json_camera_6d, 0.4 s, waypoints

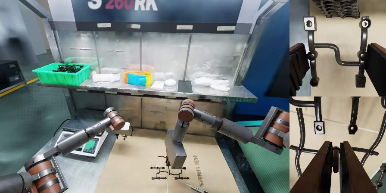R 116 315 658, -14 86 48, 8 50 -86, 6. L -147 240 874, 6 58 81, 99 9 -13, 55. Base. Camera 714, 1 -88 -47
{"right": {"position": [0.116, 0.315, 0.658], "rotation": [0.987, 0.081, 0.138, 0.080, 0.498, -0.864], "gripper": 0.006}, "left": {"position": [-0.147, 0.240, 0.874], "rotation": [0.147, -0.812, 0.565, 0.987, 0.087, -0.132], "gripper": 0.055}, "base": [0.000, 0.000, 0.000]}

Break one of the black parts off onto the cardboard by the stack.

{"right": {"position": [0.116, 0.316, 0.658], "rotation": [0.987, 0.081, 0.138, 0.080, 0.498, -0.864], "gripper": 0.000}, "left": {"position": [-0.148, 0.267, 0.910], "rotation": [0.125, -0.820, 0.559, 0.991, 0.071, -0.117], "gripper": 0.014}, "base": [0.000, 0.000, -0.001]}
